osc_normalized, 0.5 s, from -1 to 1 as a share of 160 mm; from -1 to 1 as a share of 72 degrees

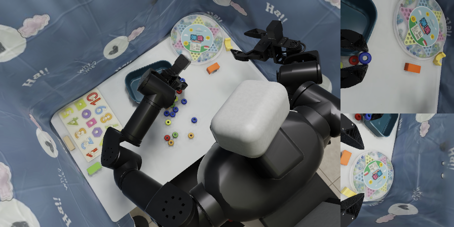R 378 -352 247, 80 17 -57, 24 -97 4, 92. L 416 -103 93, 6 -52 -85, -99 -12 1, 27. Camera 117 188 1157, 19 -14 -97, -60 -80 0

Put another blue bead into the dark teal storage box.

[0.000, 0.000, 0.000, 0.000, 0.000, 0.000, -1.00, 0.413, 0.221, -0.386, 0.000, -0.002, 0.000, 0.80]
